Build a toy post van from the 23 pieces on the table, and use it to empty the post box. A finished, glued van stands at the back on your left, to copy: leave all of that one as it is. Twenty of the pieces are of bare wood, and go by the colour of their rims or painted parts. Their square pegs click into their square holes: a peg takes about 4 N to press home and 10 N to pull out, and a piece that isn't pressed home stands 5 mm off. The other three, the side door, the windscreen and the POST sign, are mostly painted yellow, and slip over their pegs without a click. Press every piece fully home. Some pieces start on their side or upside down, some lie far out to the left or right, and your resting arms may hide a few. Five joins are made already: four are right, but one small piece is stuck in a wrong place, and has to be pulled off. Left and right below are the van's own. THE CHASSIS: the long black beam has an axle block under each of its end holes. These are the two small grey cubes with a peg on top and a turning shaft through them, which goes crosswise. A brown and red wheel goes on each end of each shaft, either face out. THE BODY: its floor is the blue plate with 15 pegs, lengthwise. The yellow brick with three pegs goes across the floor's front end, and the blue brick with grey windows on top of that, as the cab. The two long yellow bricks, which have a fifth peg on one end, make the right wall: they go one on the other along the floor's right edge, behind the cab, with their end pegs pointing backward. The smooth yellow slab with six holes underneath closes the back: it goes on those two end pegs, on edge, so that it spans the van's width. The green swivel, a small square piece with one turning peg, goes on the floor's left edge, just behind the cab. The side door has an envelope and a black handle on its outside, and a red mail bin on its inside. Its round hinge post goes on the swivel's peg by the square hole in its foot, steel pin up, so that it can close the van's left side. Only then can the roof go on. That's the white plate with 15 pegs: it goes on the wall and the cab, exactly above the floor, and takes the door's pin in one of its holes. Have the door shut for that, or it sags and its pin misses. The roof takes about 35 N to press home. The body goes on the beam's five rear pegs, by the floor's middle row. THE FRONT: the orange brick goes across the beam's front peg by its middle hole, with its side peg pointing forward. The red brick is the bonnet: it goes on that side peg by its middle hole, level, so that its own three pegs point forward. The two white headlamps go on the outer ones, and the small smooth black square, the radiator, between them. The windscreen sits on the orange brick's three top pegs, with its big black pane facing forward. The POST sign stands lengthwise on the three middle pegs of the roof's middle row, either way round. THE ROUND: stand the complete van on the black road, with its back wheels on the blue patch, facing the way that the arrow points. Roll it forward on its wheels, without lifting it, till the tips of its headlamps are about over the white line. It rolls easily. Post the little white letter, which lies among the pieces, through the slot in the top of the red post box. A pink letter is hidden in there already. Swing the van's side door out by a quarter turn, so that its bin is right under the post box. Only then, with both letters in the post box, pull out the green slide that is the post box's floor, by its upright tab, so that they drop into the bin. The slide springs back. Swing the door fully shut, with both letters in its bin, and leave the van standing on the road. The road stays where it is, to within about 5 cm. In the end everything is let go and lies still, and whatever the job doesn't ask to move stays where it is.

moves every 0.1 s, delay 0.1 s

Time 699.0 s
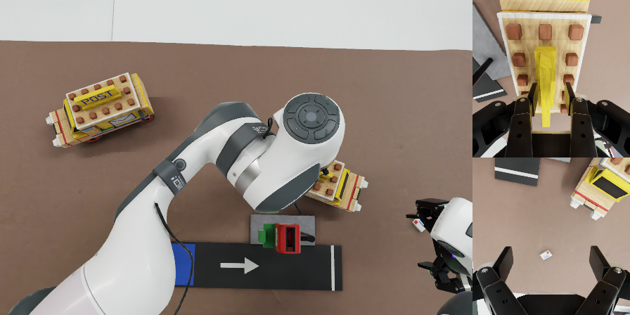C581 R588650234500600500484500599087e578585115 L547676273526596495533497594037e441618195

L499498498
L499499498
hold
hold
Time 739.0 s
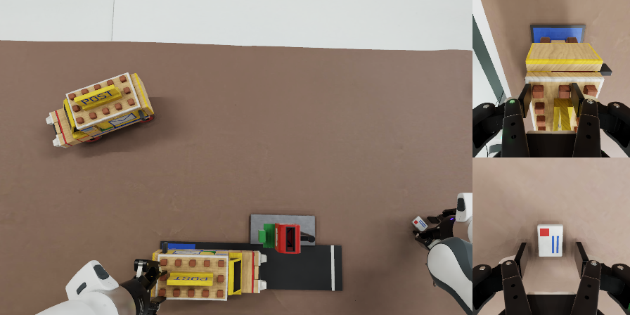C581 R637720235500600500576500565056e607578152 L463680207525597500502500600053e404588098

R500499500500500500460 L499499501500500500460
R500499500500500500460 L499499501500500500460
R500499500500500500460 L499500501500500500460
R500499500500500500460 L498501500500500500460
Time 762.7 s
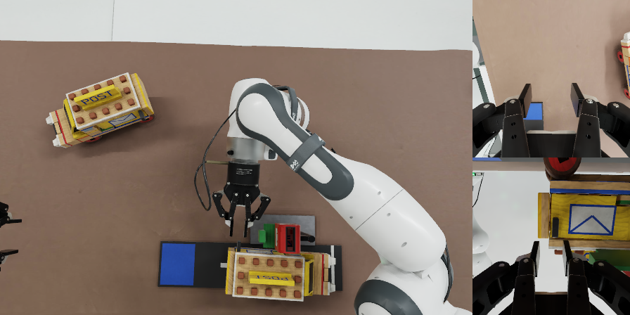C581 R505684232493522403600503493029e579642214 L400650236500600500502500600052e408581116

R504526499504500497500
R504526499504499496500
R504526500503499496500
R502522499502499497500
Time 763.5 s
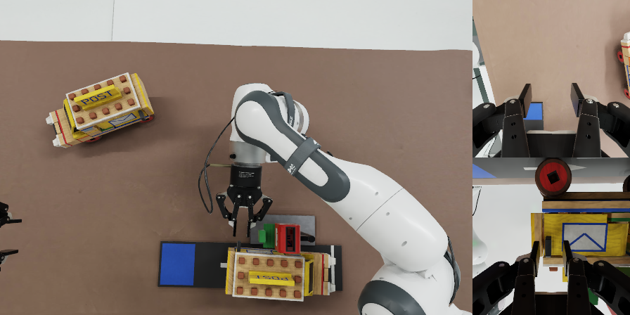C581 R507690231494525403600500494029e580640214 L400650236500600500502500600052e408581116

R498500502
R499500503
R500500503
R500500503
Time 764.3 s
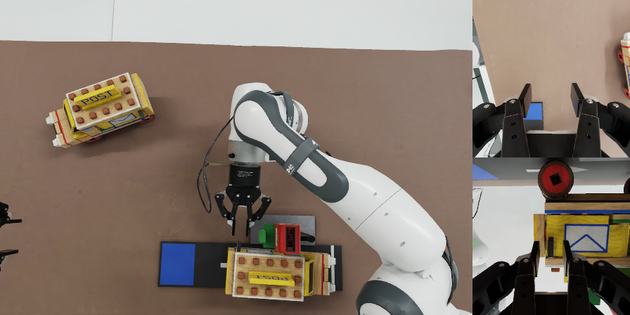C581 R506690232493526404600500493029e579641214 L400650236500600500502500600052e408581116

R501498499
R501498499
R501498499
hold
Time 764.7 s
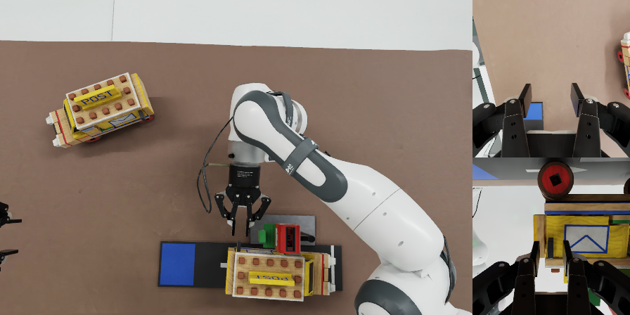C581 R506690232494526404600500494029e579641214 L400650236500600500502500600052e408581116

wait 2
R499500494
R499501490
R499502487
R499502486
R499501485
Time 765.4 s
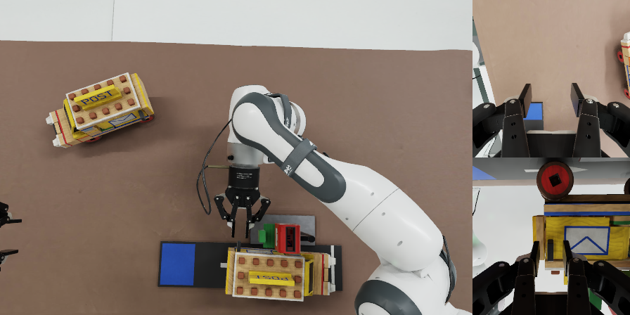C581 R506691230495525403600499494029e579641213 L400650236500600500502500600052e408581116

R500499486
R501498489
R502498489
R503499489
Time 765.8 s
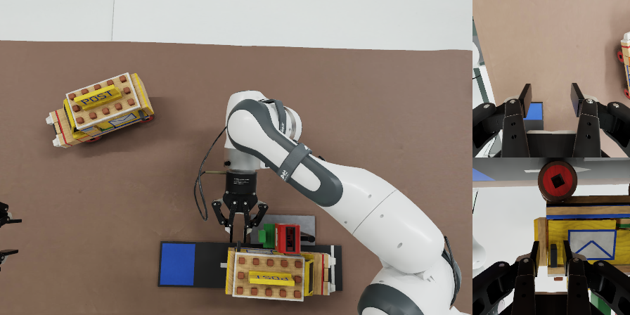C581 R505692227496525403600498495029e579638213 L400650236500600500502500600052e408581116

R503499490
R503499492
R503498494
R502498495
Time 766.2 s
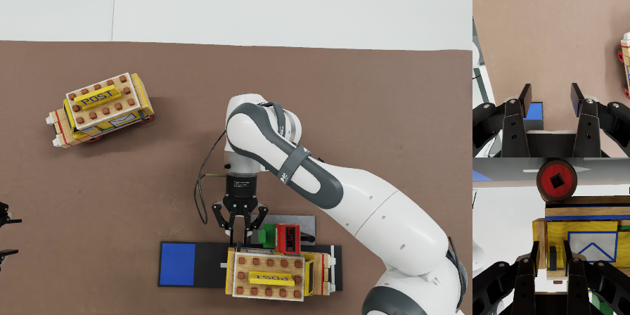C581 R505692226496525403600498495029e580636213 L400650236500600500502500600052e408581116

R502498496
R501498496
R502497495
R502498494
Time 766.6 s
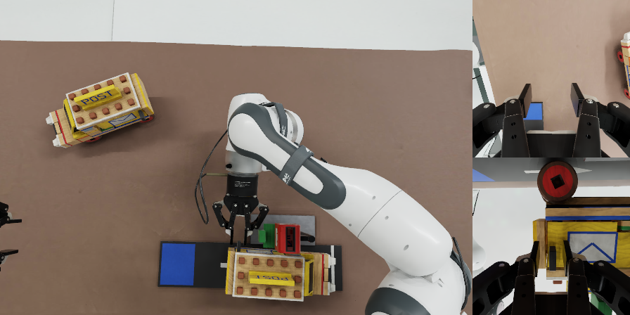C581 R505692226494527404600500494029e581635212 L400650236500600500502500600052e408581116

R501500494
R499501494
R498501496
R497500499
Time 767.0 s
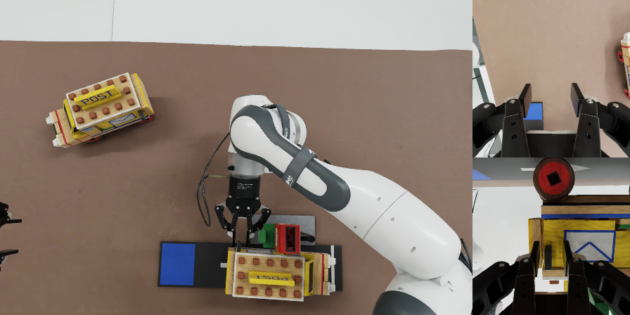C581 R506692225494527404600500494029e582632212 L400650236500600500502500600052e408581116

R498499501
R498499502
R498500503
R499500503
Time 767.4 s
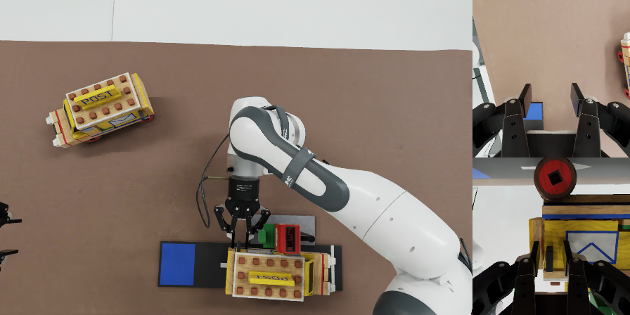C581 R506692224494526403600500494029e582632212 L400650236500600500502500600052e408581116

R499500503
R499500503500500500470
R499501502500499500470
R499501502500499500471
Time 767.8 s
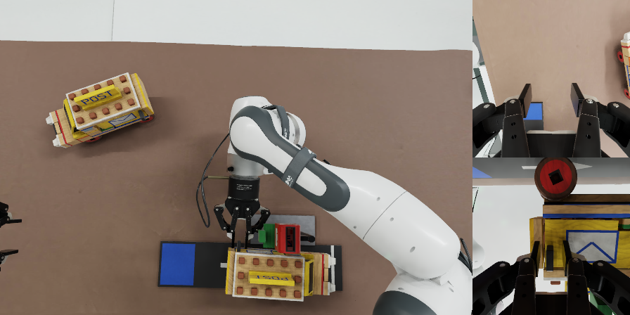C581 R506691225494526404600500494013e582632212 L400650236500600500502500600052e408581116

R499501501500499500486
R500502500500499500491
R500502500500499500491
R500502500500499500491
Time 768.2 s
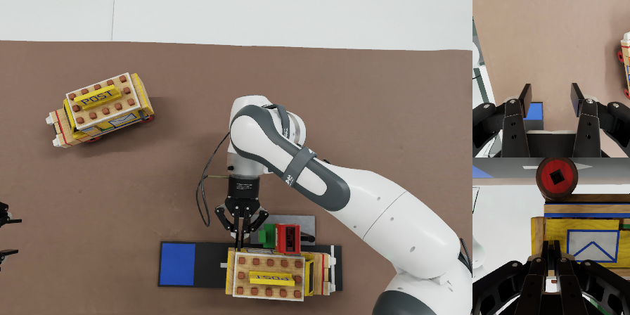C581 R506691225494526404600500494008e582632212 L400650236500600500502500600052e408581116

hold
hold
hold
hold
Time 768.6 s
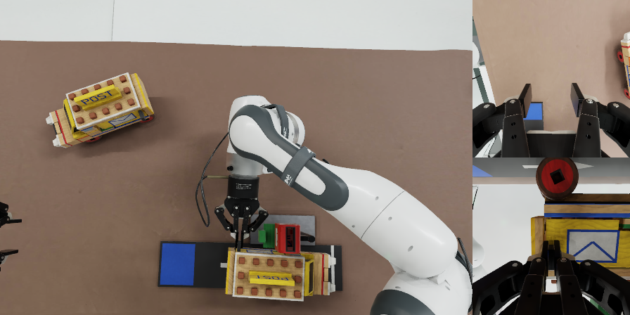C581 R506691225494525403600501494008e582633212 L400650236500600500502500600052e408581116

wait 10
R504502500
R507502500
R512502500500501500491
R517503500
R518503504500506500491
R518502507500511500491
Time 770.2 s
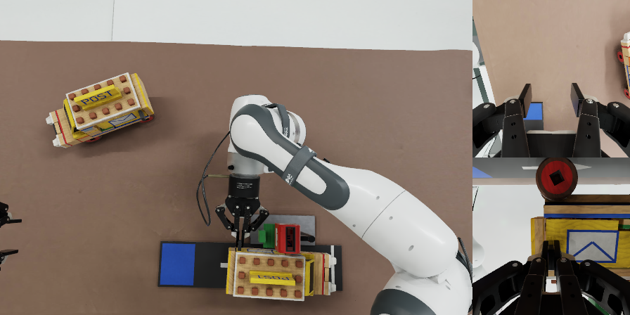C581 R506692226494525403600500494008e583633212 L400650236500600500502500600052e408581116

R516502509500514500491
R514501508500517501491
R512500507500518501491
R511500506500518500491
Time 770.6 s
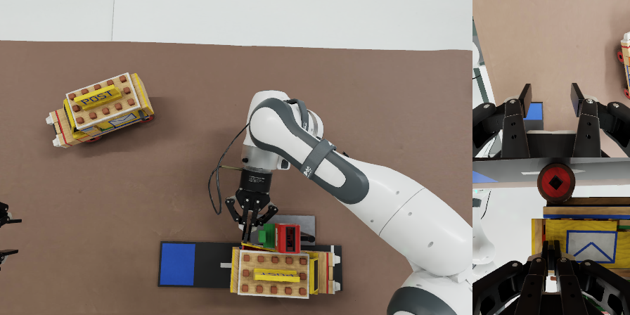C581 R510692230483525405598500482008e589630213 L400650236500600500502500600052e408581116

R512500505500518500491
R512499505501518500491
R513499505501518500491
R513499504501518500491
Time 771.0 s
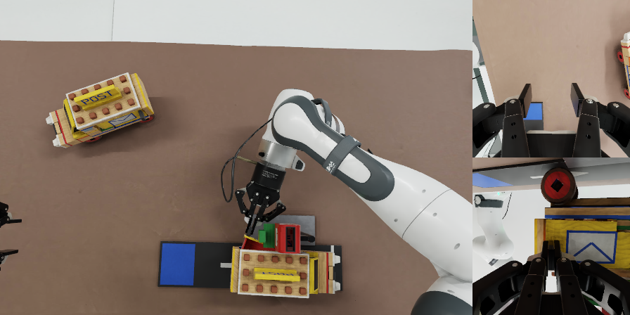C581 R512692234466525409594500465009e596623211 L400650236500600500502500600052e408581116

R514499504501518501491
R514499503501519501491
R515498503501519501491
R515498503501519501491
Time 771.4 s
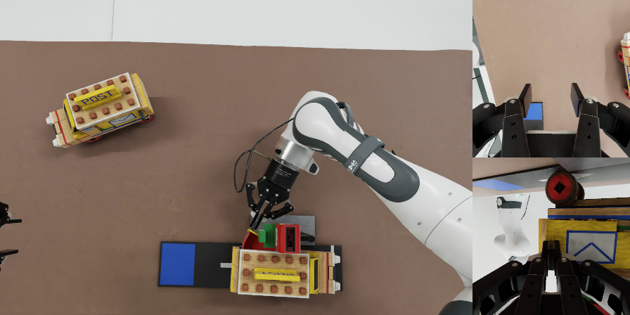C581 R515692237452525416587499450009e602617208 L400650236500600500502500600052e408581116

R515498503501519501491
R515498502501519501491
R515498502501519501491
R515498501501519501491
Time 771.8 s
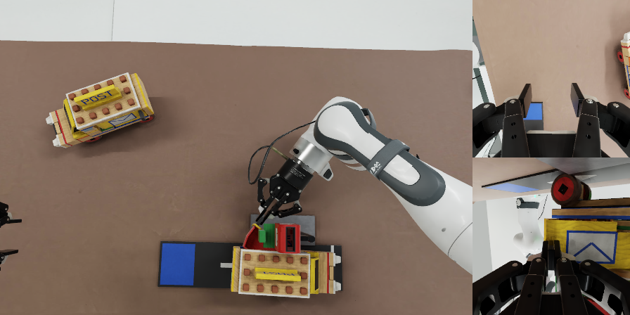C581 R518692240441525423579499439009e606611205 L400650236500600500502500600052e408581116

R515498501501520501491
R514498501501520501491
R515498500501520500491
R515498499501520500491
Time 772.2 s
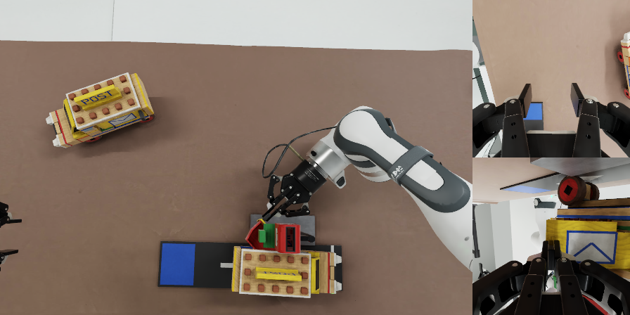C581 R522692242430525433569500427009e610605200 L400650236500600500502500600052e408581116

R516498499501520500491
R516498498501520500491
R516497498501520500491
R516497498501520501491
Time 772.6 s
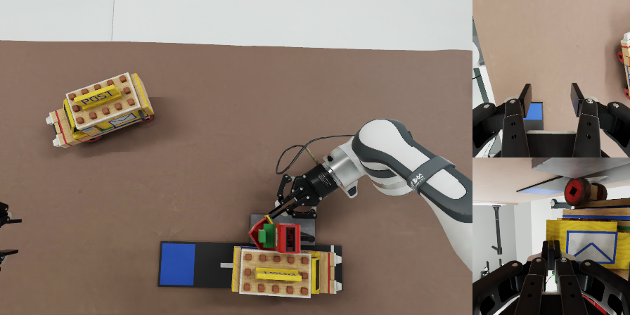C581 R526693244420525445556499417009e612600194 L400650236500600500502500600052e408581116

R517497497501521501491
R517498497501521500491
R518498497501521500491
R518497497501521500491
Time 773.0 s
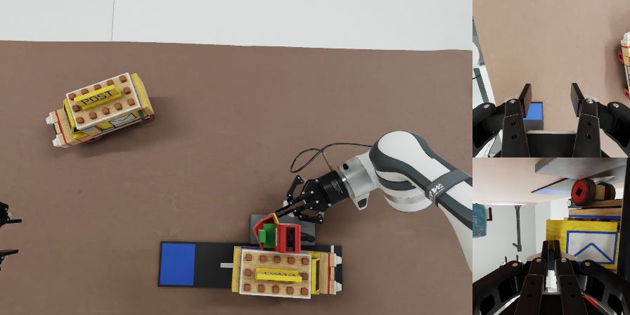C581 R530693244412525459543500410008e613594188 L400650236500600500502500600052e408581116

R518497496501521500491
R518497496501521500491
R518498495501522500491
R518498495500522500491
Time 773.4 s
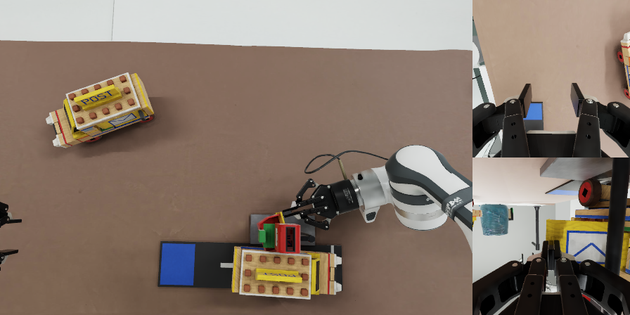C581 R534692245407525473528500404008e612590181 L400650236500600500502500600052e408581116

R515498495500517500491
R514498495500516500491
R513498495500515500491
R513498495500515500491
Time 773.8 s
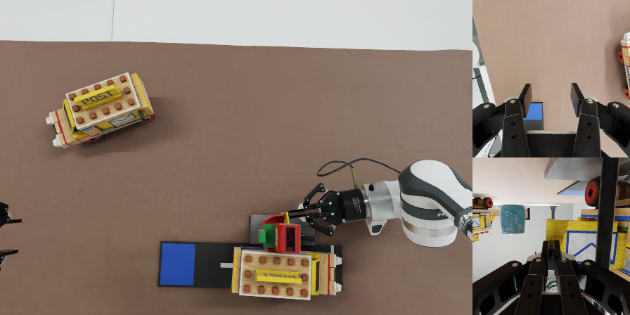C581 R537692244404525485516501401009e611586175 L400650236500600500502500600052e408581116

R513498495500515500491
R514498495500516500491
R513498495500515500491
R512499495500513500491
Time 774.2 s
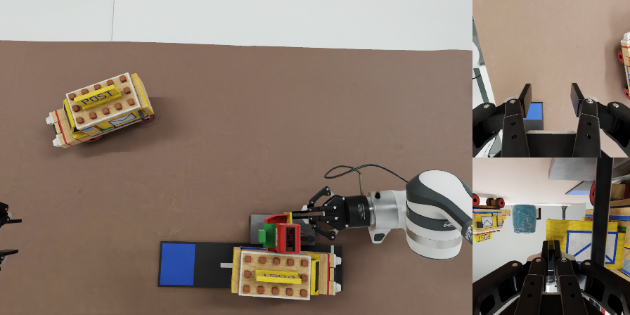C581 R539692244403525494506501400009e610584171 L400650236500600500502500600052e408581116

R510499495500511500491
R508499496499509500491
R507499497499507500491
R507499497499507500491
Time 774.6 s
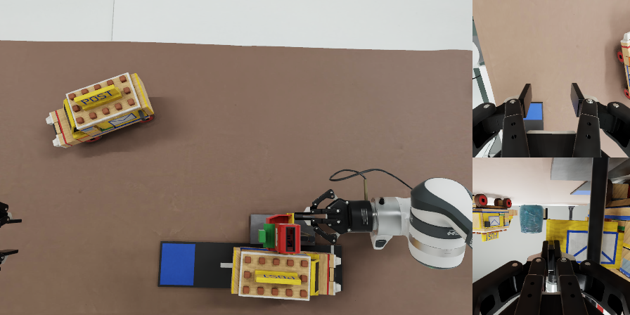C581 R540692243403525499502501400009e608583168 L400650236500600500502500600052e408581116

R507500498499507500491
R506499497500506500491
R504499497500504500491
R502499498
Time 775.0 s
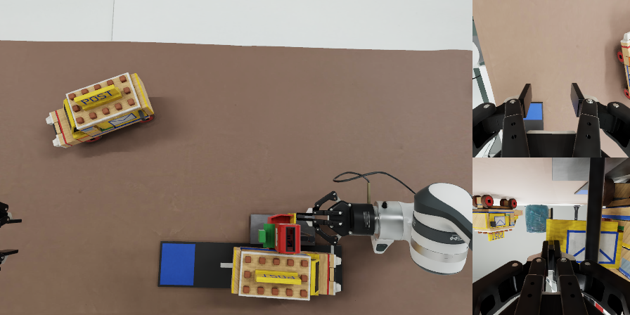C581 R542692243403525503497501400008e608582166 L400650236500600500502500600052e408581116

hold
hold
hold
hold
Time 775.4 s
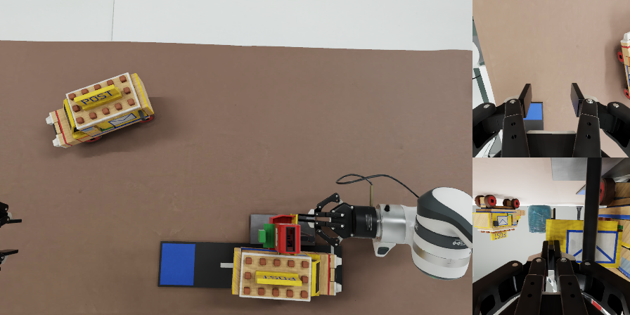C581 R542692243403525505495501400008e607581164 L400650236500600500502500600052e408581116

L509501500
L519502500
L533504499
L544506499500499498500
L544507499501498497500
L545508498501498496500
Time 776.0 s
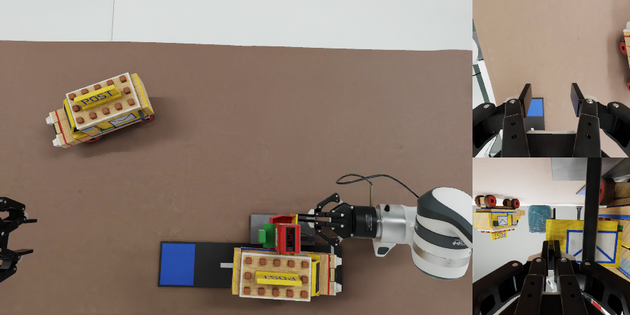C581 R542692243403525505495501400008e607581164 L408651236500600499503501600052e409581116

L547508498500498496500
L549509497500498495500
L537507498500498496500
L538508499500498496500
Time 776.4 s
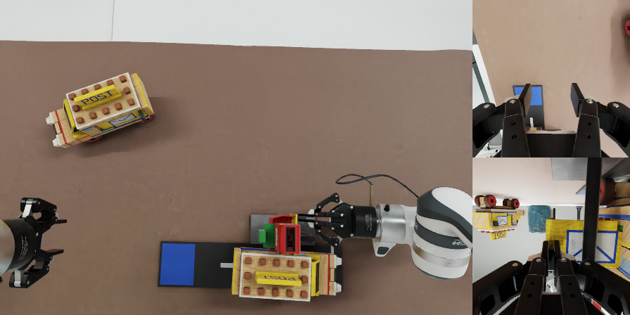C581 R542692243403525505495501400008e607581164 L421653235503600500504500600052e410582116

L541508499500498495500
L548509499499498494500
L538508499499498495500
L539509500499498495500
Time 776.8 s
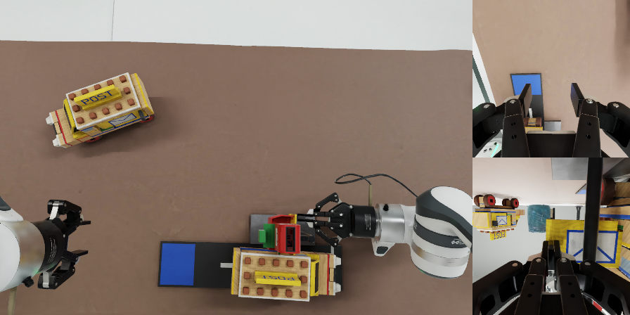C581 R542692243403525505496501400008e607581165 L433654235507600501504499600052e410582116

L543509501499498494500
L549510500499498494500
L539508500499498495500
L541508500498498495500
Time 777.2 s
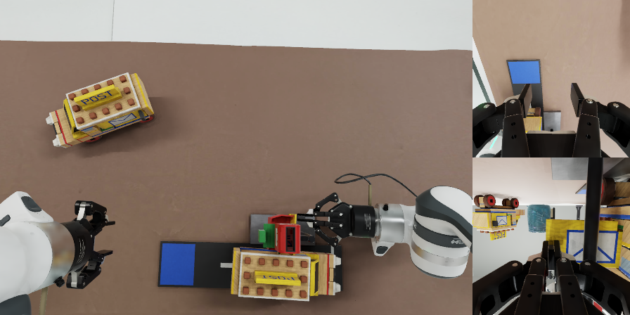C581 R542692243403525505495501400008e607581165 L443656235511599501504499600052e410581117

L544507500498498494500
L550508500498498493500
L540506501498498495500
L542505501498498494500
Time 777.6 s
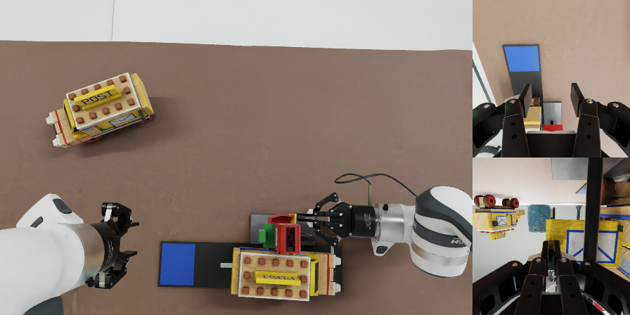C581 R542692243403525505495500400008e607582165 L454658234515599501503499600052e410581118

L546504502498498494500
L552505502498498493500
L542504501498498494500
L544505501498499494500
